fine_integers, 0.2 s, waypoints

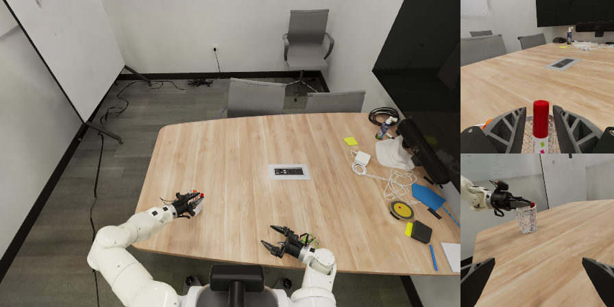R 362 -147 98, 50 86 -12, 83 -52 -19, 89. L 551 197 123, 64 -72 -25, -75 -66 -5, 27. Camera -84 2 1196, 66 3 -75, 3 -100 -2
36176,-14666,9764,-17428,-7840,-13768,8941,55070,19689,12327,19563,-9359,15491,2738

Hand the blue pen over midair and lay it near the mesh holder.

36176,-14666,9764,-17427,-7840,-13767,8941,55051,19677,12330,19553,-9366,15481,2780
